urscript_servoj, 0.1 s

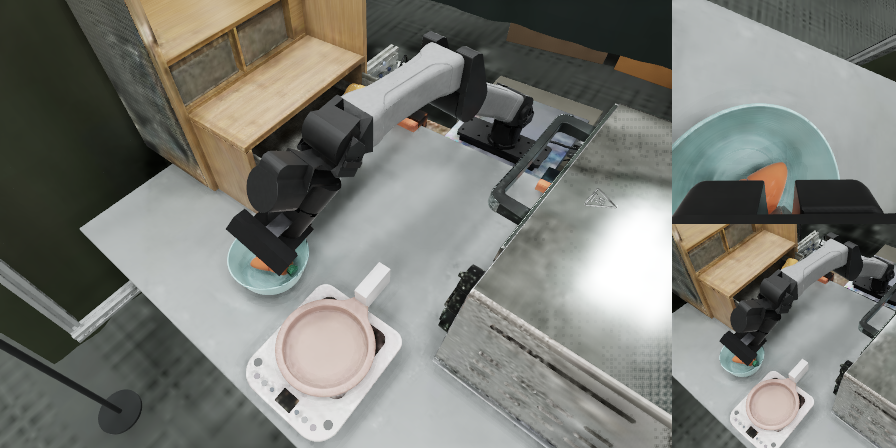R joints -9 146 147 -55 17 -25, 568 -155 27, 51 -38 -77, 6 -88 47, 0. Camera 786 218 602, -44 -43 -79, -63 77 -7
servoj([-0.1488, 2.5460, 2.5576, -0.9582, 0.3046, -0.4430])
rq_move(255)

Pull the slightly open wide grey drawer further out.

servoj([-0.1720, 2.5326, 2.5568, -0.9510, 0.1938, -0.5679])
